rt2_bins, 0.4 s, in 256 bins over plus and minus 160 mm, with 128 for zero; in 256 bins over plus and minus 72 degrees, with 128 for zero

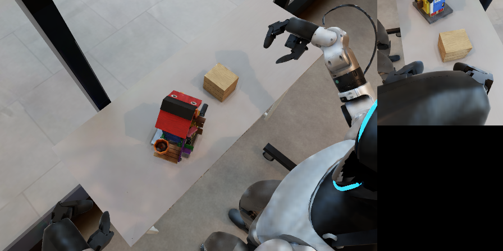R 285 -320 170, 27 66 -70, 95 -28 10, 47, tips -22 57 131, -24 112 125, -51 43 53. L 294 280 222, 27 -67 -69, 96 27 11, 25, tips 20 64 126, 15 91 124, 47 33 51. Camera 134 191 719, 28 -30 -91, -73 -68 0

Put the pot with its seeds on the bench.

0 128 128 128 128 128 128 117 128 128 128 128 128 128 128 128 128 128 128 128 128 128 128 177 128 128 128 128 128 128 128 128 128
